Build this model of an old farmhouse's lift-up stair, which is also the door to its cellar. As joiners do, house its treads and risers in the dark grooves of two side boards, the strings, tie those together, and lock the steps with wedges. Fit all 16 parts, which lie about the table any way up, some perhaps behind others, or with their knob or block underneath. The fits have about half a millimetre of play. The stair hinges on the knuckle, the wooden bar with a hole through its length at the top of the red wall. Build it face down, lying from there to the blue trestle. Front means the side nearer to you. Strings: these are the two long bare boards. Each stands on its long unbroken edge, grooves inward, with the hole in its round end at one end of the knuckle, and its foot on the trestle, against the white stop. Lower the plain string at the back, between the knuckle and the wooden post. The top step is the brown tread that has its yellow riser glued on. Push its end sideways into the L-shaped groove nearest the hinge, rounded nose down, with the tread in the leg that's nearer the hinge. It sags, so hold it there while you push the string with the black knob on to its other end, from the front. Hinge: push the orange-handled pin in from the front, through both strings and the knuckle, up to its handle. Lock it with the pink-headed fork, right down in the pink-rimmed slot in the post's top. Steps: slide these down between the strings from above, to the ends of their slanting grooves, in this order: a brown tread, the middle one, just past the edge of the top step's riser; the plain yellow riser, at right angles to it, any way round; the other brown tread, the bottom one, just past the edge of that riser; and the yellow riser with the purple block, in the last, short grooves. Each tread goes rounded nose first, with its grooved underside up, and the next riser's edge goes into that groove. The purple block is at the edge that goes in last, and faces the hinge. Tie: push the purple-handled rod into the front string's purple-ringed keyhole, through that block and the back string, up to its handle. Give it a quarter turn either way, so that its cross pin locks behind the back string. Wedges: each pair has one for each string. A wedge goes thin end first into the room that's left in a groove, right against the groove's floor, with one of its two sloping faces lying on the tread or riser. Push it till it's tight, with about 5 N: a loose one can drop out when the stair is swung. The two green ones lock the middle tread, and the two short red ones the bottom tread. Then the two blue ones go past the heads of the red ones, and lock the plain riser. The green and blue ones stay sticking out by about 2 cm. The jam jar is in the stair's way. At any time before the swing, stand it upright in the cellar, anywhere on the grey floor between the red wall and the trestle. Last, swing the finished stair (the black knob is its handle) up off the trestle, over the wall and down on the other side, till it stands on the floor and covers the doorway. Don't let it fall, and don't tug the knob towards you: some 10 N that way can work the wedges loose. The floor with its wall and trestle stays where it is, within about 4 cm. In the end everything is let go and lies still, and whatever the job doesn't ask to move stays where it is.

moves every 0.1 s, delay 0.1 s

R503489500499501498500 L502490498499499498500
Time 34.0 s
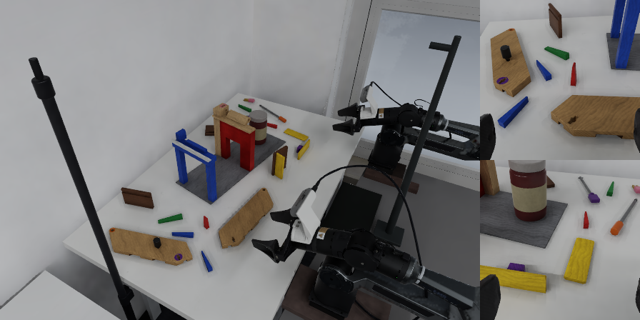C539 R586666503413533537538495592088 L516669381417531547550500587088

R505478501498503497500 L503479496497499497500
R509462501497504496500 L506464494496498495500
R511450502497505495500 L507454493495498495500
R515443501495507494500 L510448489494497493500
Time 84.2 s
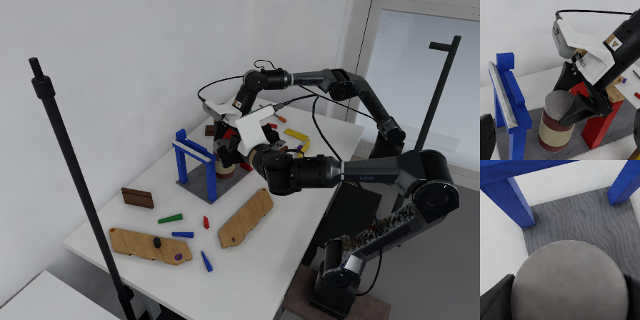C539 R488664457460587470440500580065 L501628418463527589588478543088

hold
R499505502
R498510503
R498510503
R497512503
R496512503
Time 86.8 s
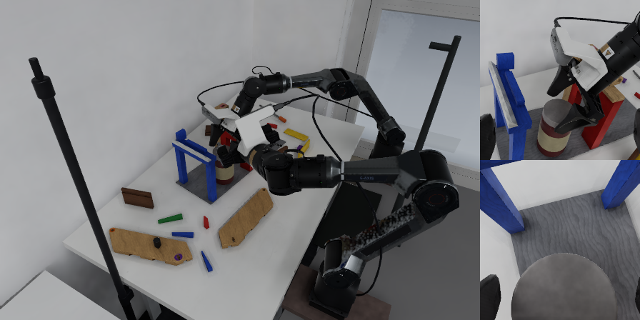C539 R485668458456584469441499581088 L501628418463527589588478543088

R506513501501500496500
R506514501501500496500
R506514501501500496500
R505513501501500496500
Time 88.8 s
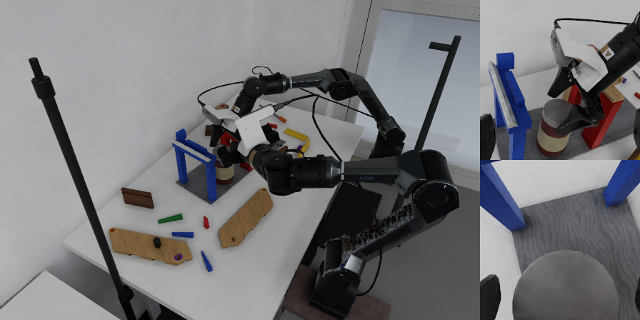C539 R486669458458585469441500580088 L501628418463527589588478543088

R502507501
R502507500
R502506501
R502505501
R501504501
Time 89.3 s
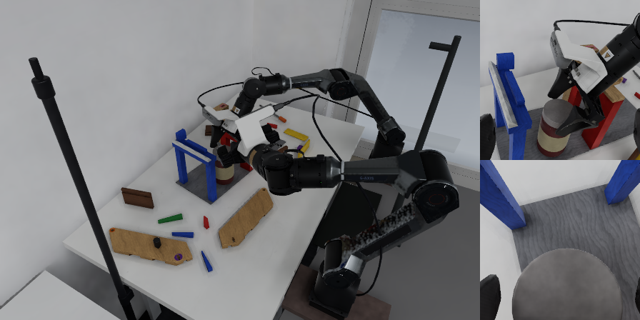C539 R486670458458585469440500580088 L501628418463527589588478543088

R501504500
R501504501
R501504501
R501504500
R501504500
R501504501
R501504500
R501504500
R501504500
R502501501
R504499502 L500501500
R505497503 L501501500
R506494504
R505491504 L501501499500500499500
R503491503
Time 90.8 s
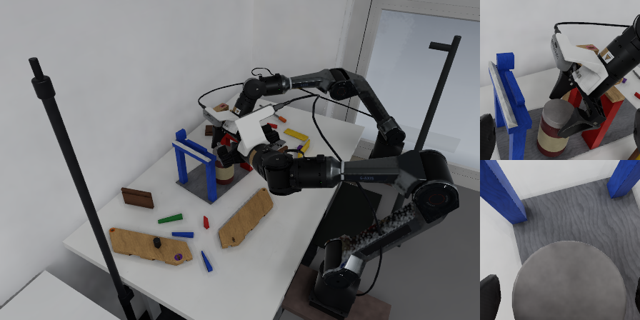C539 R488670459460586469440501580088 L501628418463527589588478543088

R502493501
R502495501
R502495501
R502495501
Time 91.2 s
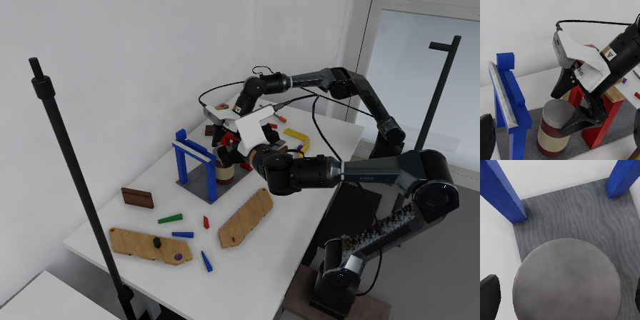C539 R488670459459586469440501580088 L501628418463527589588478543088

R502495500
R501495501
R501495500
R501496500
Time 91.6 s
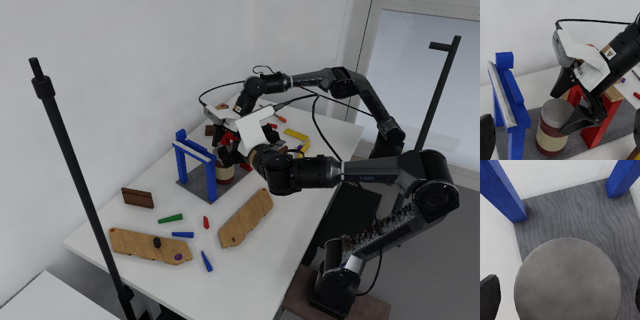C539 R488669459460586469440501580088 L501629418463527589588478543088

R501496501
R500496501
R500496500
R500496500
R500496500
R500496500
R500496500
R500496500
R500496500
R500496500
R500496500
R500496500
R500497500
R500498500
R500498500
R505488504
R510479507
R515472505
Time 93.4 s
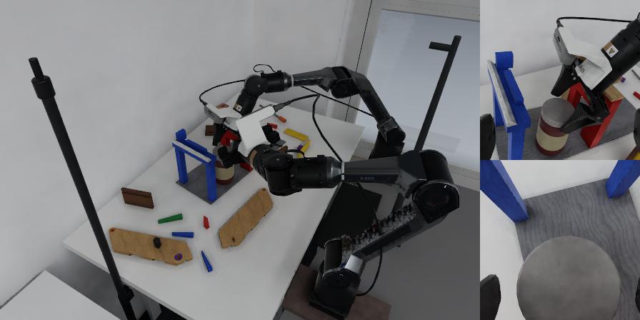C539 R489666460459586469440500580088 L501629418463527589588478543088

R518471502499499499500
R517483485496497498500
R516495470494495497500
R513504462493495497500
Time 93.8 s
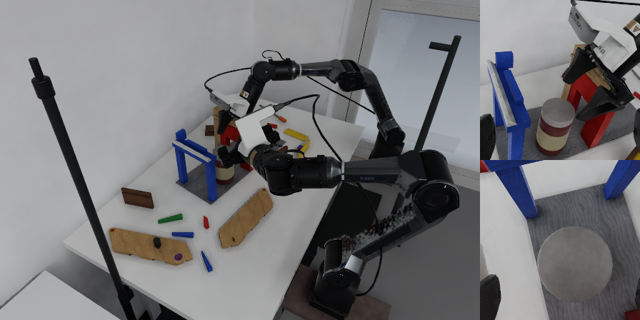C539 R493658460459585468439501579088 L501629418463527589588478543088

R515507453492493496500
R515505450491493497500
R514503453491494498500
R511510455494494499500
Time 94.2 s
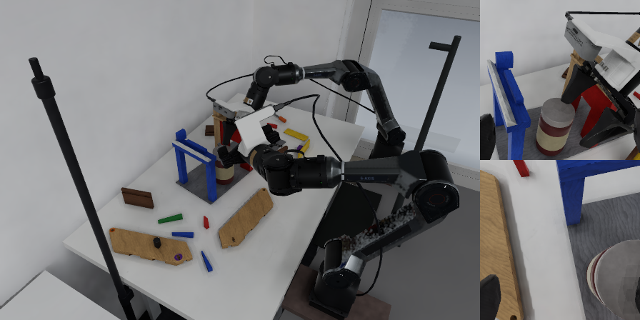C539 R498659448465585460434509575088 L501629418463527589588478543088

R508518456498494500500
R506522461499494500500
R507528463501494501500
R507535464503493501500
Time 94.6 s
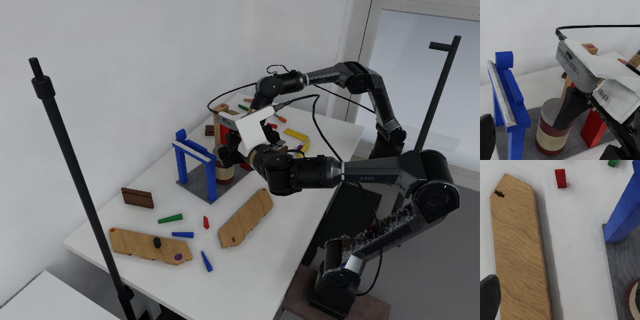C539 R502662434467583455429509569088 L501629418463527589588478543088

R506537467504494501500
R506536470505494501500
R507533473504494501500
R506530477504495501500
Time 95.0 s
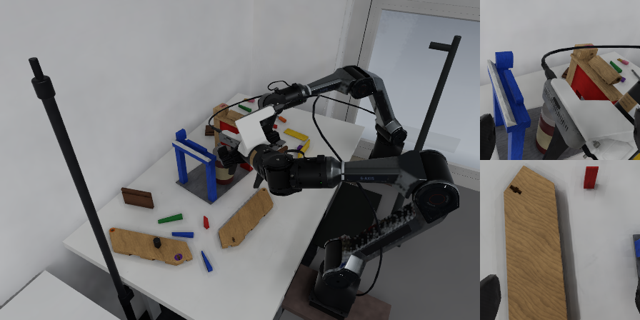C539 R505671425469585457424505565088 L501629418463527589588478543088

R506526481503496501500
R505523484503497501500
R504520487502497501500
R503518489502497501500
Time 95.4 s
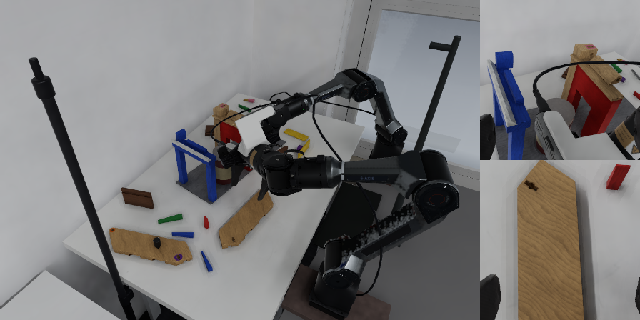C539 R507676421469585458421502562088 L501629418463527589588478543088

R503517490502497500500
R503517490502498500500
R504517490502498500500
R504517490502498500500
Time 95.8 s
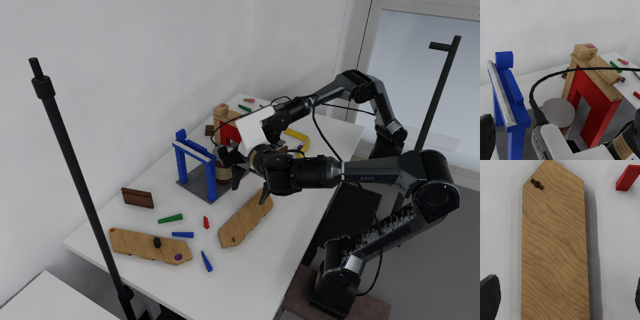C539 R507677419469585458420501560088 L501629418463527589588478543088

R503515492
R502513494
R501512496
R501511497
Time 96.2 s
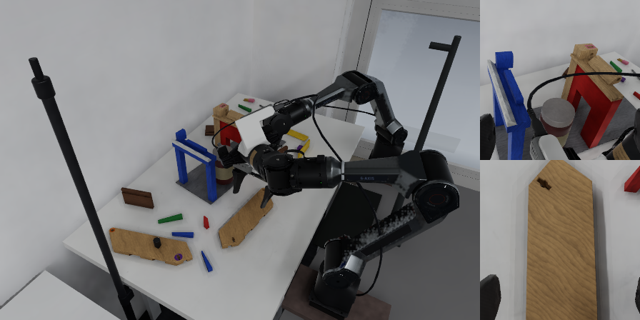C539 R508679418469586458420500559088 L501629418463527589588478543088

R501511497
R501511497
R500510497
R500510497
R501511497
R501510497
R501510497
R500510497
R500510497
R501510497
R501510497
R501510497
R500510497
R500510497
R501508497
R501507497
R501506497
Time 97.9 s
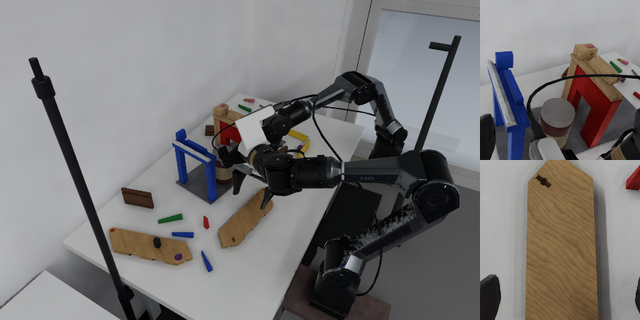C539 R508680417469586459420500559088 L501629418463527589588478543088

R500506498
R501506498
R500506498
R500506498
R500506498
R501506498
R500506498
R500505498
R500504498
R500504498
R500503498
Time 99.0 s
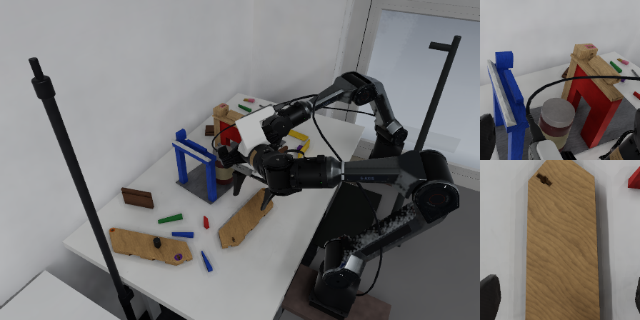C539 R508681417470586459420500559088 L501629418463527589588478543088

R500503498
R500503498
R500503498
R500503498
R500503498
R500502498
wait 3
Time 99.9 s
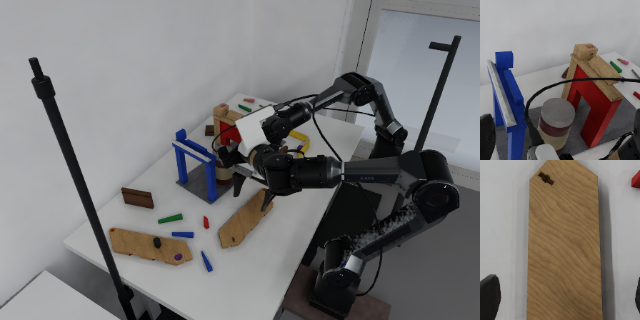C539 R508682417470586459419500559088 L501629418463527589588478543088

hold
R497509495
R494518491
R494516492
R494515491
R494512492
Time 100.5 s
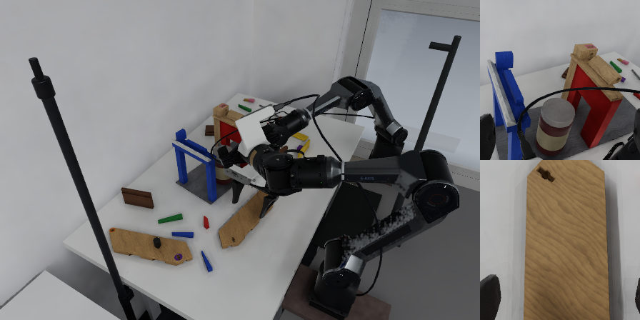C539 R508687415471587460419500559088 L501629418463527589588478543088

R493510491
R495507493
R495505494
R495504495
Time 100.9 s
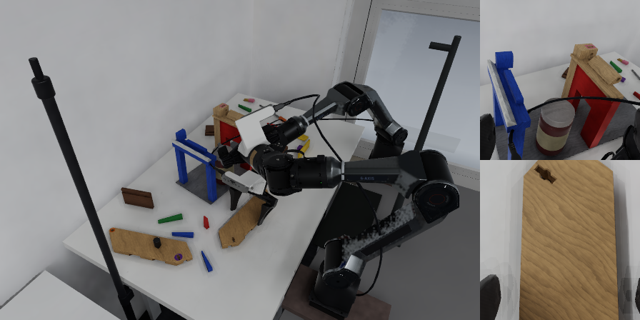C539 R506692413471587460419500558088 L501629418463527589588478543088

R495503496
R496503496
R496502495
R495502495
